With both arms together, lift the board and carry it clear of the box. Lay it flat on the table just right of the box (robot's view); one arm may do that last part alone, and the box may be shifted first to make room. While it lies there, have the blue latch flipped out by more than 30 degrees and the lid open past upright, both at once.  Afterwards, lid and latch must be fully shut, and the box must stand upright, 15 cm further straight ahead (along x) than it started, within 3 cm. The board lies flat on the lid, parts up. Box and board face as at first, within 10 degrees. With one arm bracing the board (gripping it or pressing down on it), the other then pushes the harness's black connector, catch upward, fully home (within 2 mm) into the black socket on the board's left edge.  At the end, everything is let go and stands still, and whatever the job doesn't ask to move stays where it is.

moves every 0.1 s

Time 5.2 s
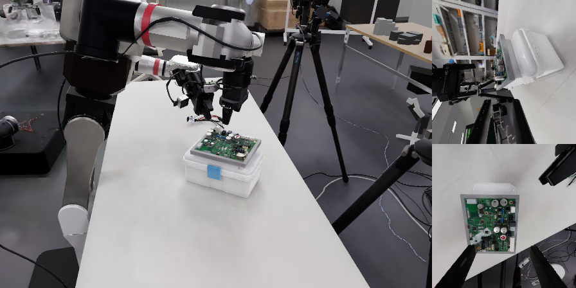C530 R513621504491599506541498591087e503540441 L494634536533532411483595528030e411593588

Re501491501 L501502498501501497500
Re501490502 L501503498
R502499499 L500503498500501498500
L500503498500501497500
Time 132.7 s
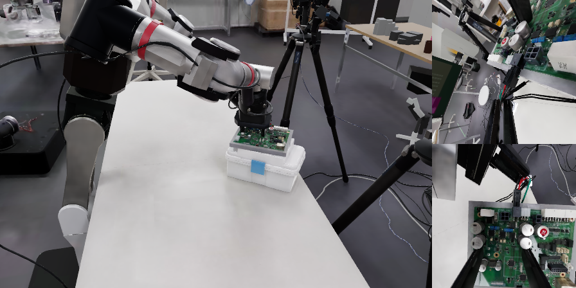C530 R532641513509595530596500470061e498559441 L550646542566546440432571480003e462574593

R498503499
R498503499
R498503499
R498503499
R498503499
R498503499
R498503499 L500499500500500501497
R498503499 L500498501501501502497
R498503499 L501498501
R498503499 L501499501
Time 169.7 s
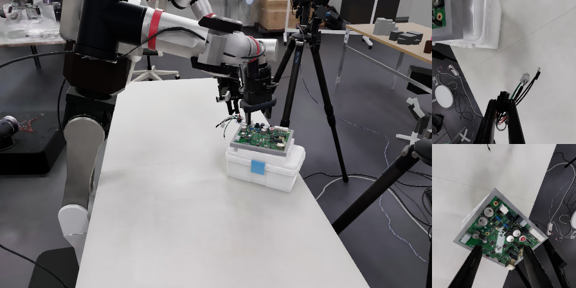C530 R537629514510599506592488538065e502548456 L517648566517594470408526530015e473537603

R504496503497493498500 L490502499505502505490
R504496502497493498506 L490503500505501505490
R504496503497491497506 L488504501506500506490
R504496504496490497500 L485504501507501507490
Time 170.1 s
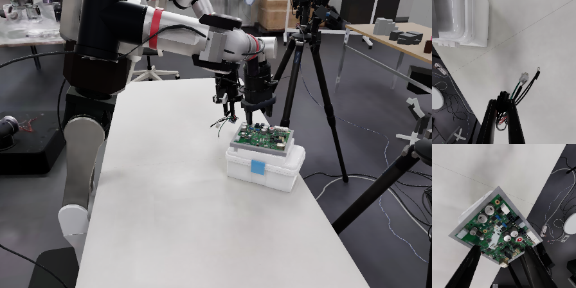C530 R538628515513599503586488550070e502547459 L513649567508597478406515531015e474537601

R504496503497493498500 L489503501506501505490
R504496503497493498500 L490503500506501505490
R505497502496490497500 L487504501507501506490e500507498
R505496504496489497500 L486504502507501506490e500509499
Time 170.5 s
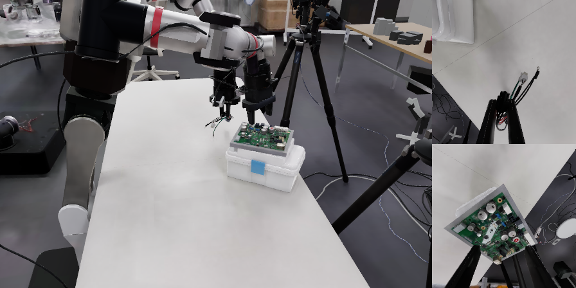C530 R539628516515599499578489561071e502547462 L508651568501599488406505533015e475538599

R504496503497493498500 L489504501505500505490
R504496503497493498500 L489504501505501505490
R505496503496491497500 L487504502507501506490
R505496503496490497500e500491510 L486504503508500507490e499512498
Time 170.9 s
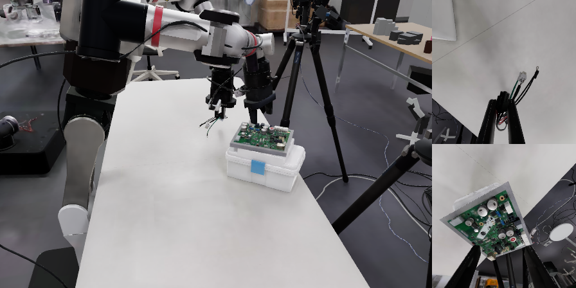C530 R540627516518598496570490571071e501546465 L503652569492600498406494533014e476540597

R504496503497493498500e500491508 L491503501505500505490e495515503
R505496503497493498506 L489504501505500505490
R504496503497491498506 L488503503507500505490
R504496503496491497500 L488504501507501506490
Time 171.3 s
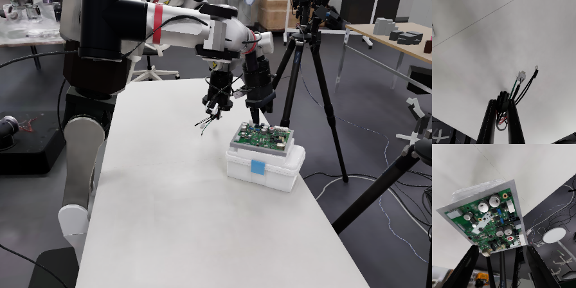C530 R541627517521598493561492579076e501544467 L498654570485599506407484532014e476544596

R504496503497493497500 L490503502506501505490e496515499
R503496503497493498500 L491503502505500504490e493518503
R504496502497493498500 L490503501504499504490
R503497503498494498500 L492502501504500504490
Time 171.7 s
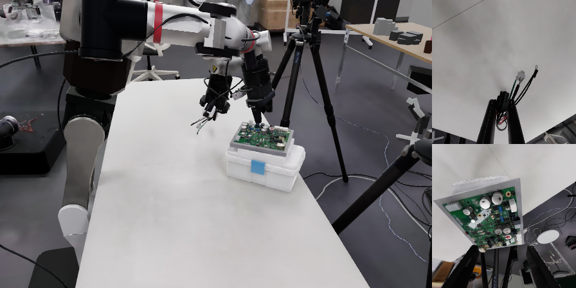C530 R542626517524597491553495585076e501543469 L494655571479597514408476531014e475549595

R503497503498495498500 L492502500504501504490
R503497503498495499500e499493506 L493502501504500504490e497512498
R503496503498495499500 L494502501503500503490e496513500
R504496502499497498500 L494503500502500502490
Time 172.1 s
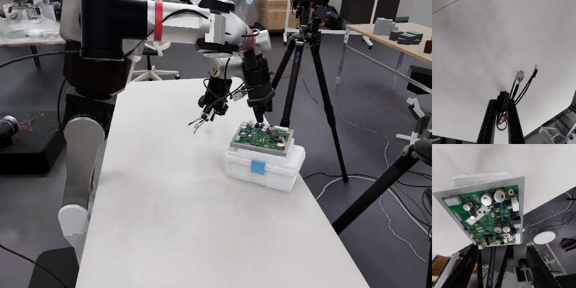C530 R543626517526596490548497588076e501542471 L492656572475595518409470529014e475552594

R502497503499497499500 L495502500502500502490
R502497502499497499500 L495501500502500503490
R502497502499497499500 L495501501502500503490
R502497502499497499500 L495501500502501502490
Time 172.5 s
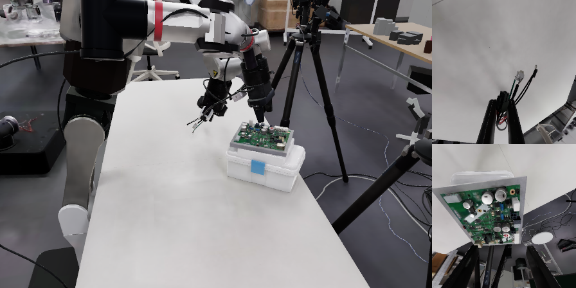C530 R543626518527596489544498590076e501542471 L491656572472594521410467528014e475554592

R502497503499497499500 L495501500502501502490
R502497502 L496501500
R502497502500498499500 L497501500502500502490
R503497502499498499500 L496501501
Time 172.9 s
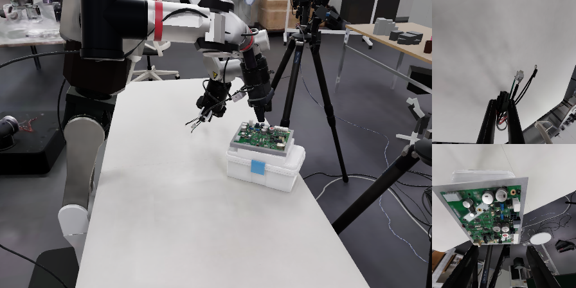C530 R544626518528595489541499591076e500542472 L489656572470593524411464528014e476554591

R503496502499498499500 L496501500502500502490
R501498501499497499500 L496501500
R501498501499497499500 L496501499
R502498501 L496501500502500502490
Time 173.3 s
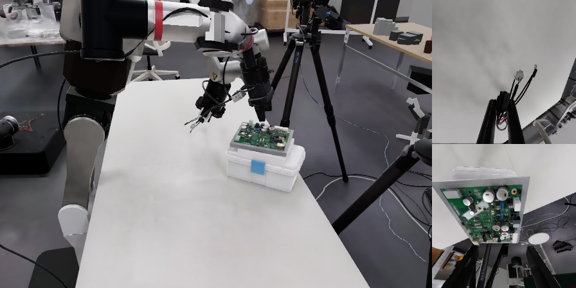C530 R544625518529595488539500592076e500542472 L488657573469592525411462527014e476555590

R502498501500498499500 L496501501
R502498501499497499500 L496501500
R502498501e500494503 L496501500501500502490
R502498501499498499500e500494503 L496501501
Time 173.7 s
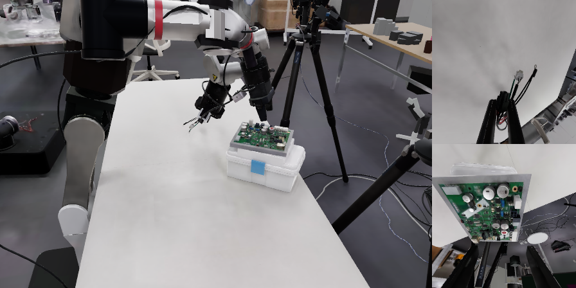C530 R545625518530595488537500593076e500541473 L487657573467591527412460526014e476556589

L497501500
hold
hold
hold
hold
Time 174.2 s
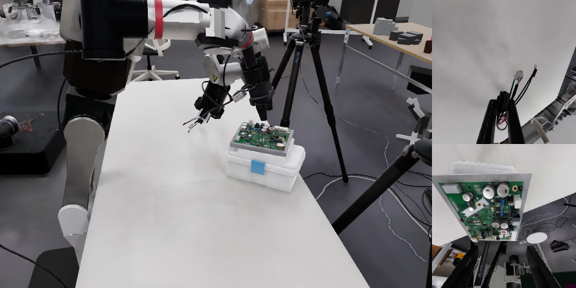C530 R545625518531594488535500594076e500540473 L487657573467590527412460526014e476556589

hold
hold
R500504501 L500506500
R500508501 L500512500
R500511499 L500515500
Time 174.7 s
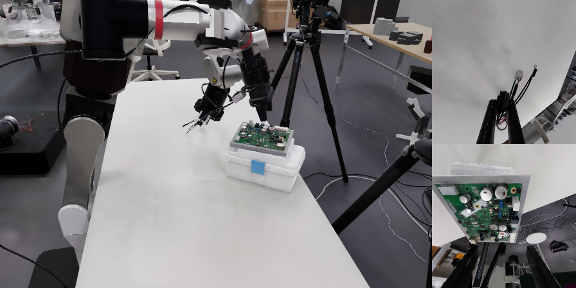C530 R545626519531594488535500594076e500541474 L486660573466590527412459526014e476558588

R501511498 L501515500
R501510499500499500500 L501514500
R500510499 L501513500
R500509499 L501512500
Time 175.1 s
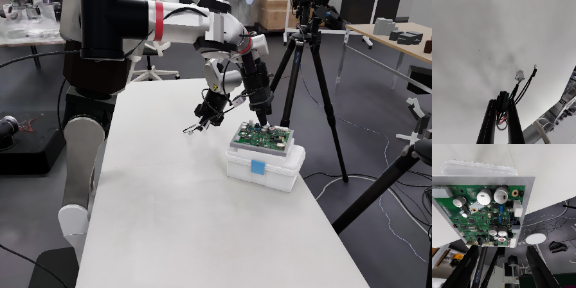C530 R545630519531594489534500594076e499544475 L486666573466590527412459526014e475562585

R501508499 L501510500
R501507499 L501509501
R500506498 L501507501e495510497
R500506499 L501507500e495510497
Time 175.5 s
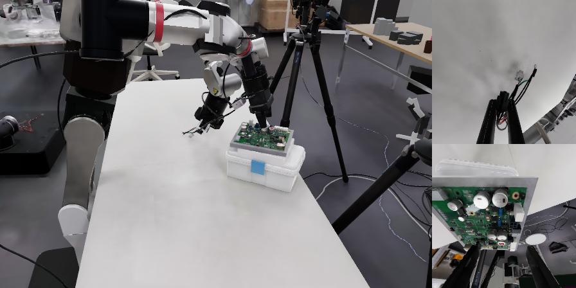C530 R545632519531594489534500594076e498545476 L486669573466590527412459526014e474565583

R501507499 L501507499
R500508499500499500500 L501507500
R500507498 L501506500
R500505498 L501505500
